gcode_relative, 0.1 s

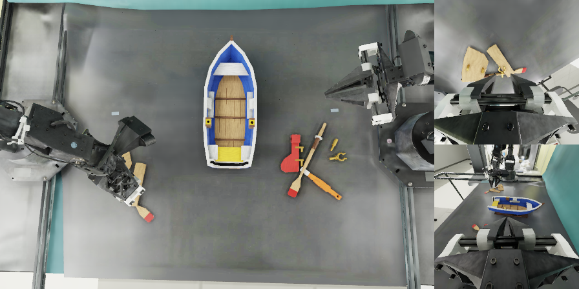R 72 -212 175, -13 93 -34, 99 14 2, 2. L -113 231 46, -26 -10 -96, -59 -77 24, 36. Camera -149 -8 816, 18 3 -98, 2 -100 -3

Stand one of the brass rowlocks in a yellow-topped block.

T1 G91 G1 X0.0 Y0.0 Z0.0 A0.0 B0.0 C0.0 S2.8
T2 G91 G1 X-0.2 Y0.1 Z-1.8 A0.0 B0.0 C0.0 S35.8
